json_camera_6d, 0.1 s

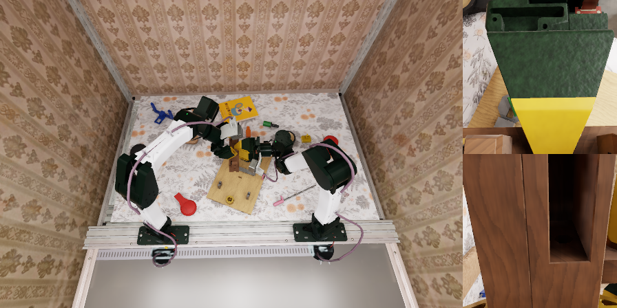R 23 -15 914, -100 1 3, -3 -49 -87, 40. L 11 -34 882, 73 34 59, -1 87 -50, 70. Camera 958, -3 -49 -87
{"right": {"position": [0.023, -0.015, 0.914], "rotation": [-0.006, 0.871, -0.492, -0.028, -0.492, -0.870], "gripper": 0.040}, "left": {"position": [0.011, -0.034, 0.882], "rotation": [0.685, -0.359, -0.634, -0.006, 0.867, -0.497], "gripper": 0.070}}

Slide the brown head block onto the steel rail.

{"right": {"position": [0.023, -0.015, 0.914], "rotation": [-0.008, 0.871, -0.491, -0.028, -0.491, -0.870], "gripper": 0.000}, "left": {"position": [0.011, -0.036, 0.882], "rotation": [0.685, -0.361, -0.633, -0.005, 0.867, -0.499], "gripper": 0.029}}
